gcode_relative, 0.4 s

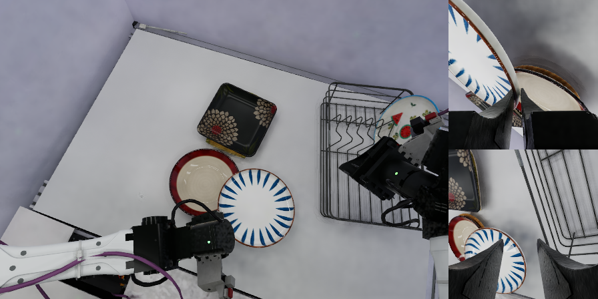R 388 -222 213, 53 31 -79, -14 -89 -44, 40. L 200 24 108, 27 -40 -88, -51 71 -48, 7. Camera 155 -5 774, 31 11 -94, 33 -94 0

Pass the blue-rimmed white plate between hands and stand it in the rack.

T1 G91 G1 X-25.0 Y38.2 Z-6.1 A12.7 B4.7 C2.5 S39.9
T2 G91 G1 X32.0 Y30.4 Z17.3 A0.2 B0.0 C3.9 S0.0
